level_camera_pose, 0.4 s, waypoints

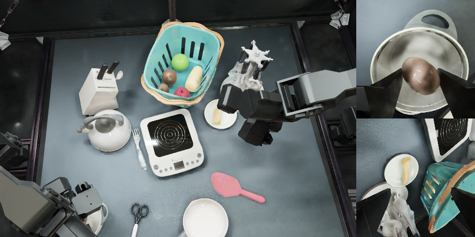R 144 695 320, -45 82 36, -84 -52 13, 85. L -256 773 50, 0 100 0, 53 0 -85, 44. Camera 823, 0 92 39, 100 1 0
R536674330455582536416448513085 L436693262500600500553500415044

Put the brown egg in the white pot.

R536674330455582536416448513086 L436699263500600500541500409034
